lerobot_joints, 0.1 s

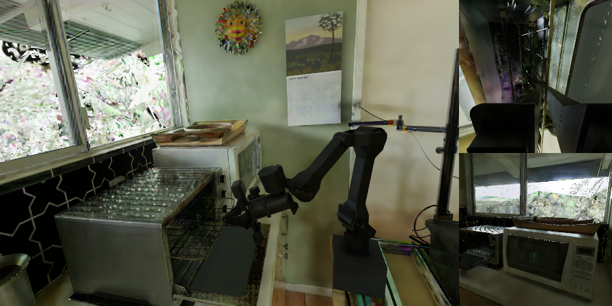R joints 34 81 36 24 19 99, 372 182 151, 91 22 -34, -34 -5 -94, 6. Camera 103 754 499, 38 -90 -22, -92 -37 -7
{"j1.pos": 33.8, "j2.pos": 81.1, "j3.pos": 35.8, "j4.pos": 24.2, "j5.pos": 19.2, "j6.pos": 99.1, "grip.pos": 6}

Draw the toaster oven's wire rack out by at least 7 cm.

{"j1.pos": 34.4, "j2.pos": 79.9, "j3.pos": 35.1, "j4.pos": 23.4, "j5.pos": 19.5, "j6.pos": 99.5, "grip.pos": 0}
